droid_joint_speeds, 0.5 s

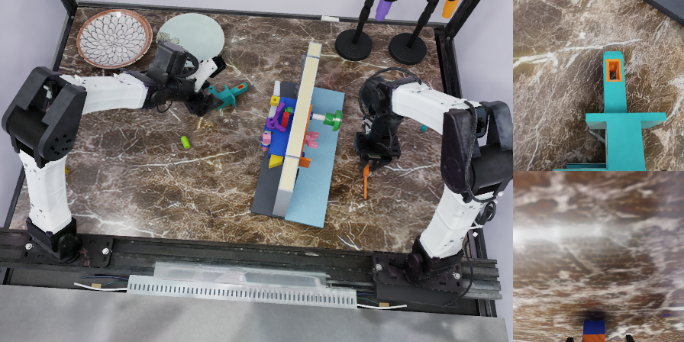R joints 21 110 68 -62 -5 19, 255 -300 22, -26 1 -96, -2 -100 0, 27. L joints -29 118 71 0 17 18, 427 110 45, 42 -57 -70, -81 -59 0, 66. Camera -156 -26 926, 39 1 -92, 6 -100 2

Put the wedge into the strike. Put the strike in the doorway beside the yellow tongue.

[-0.01, 0.00, -0.01, 0.00, -0.01, -0.01, 1.00, 0.00, 0.00, 0.02, -0.02, 0.00, -0.01, 0.57]
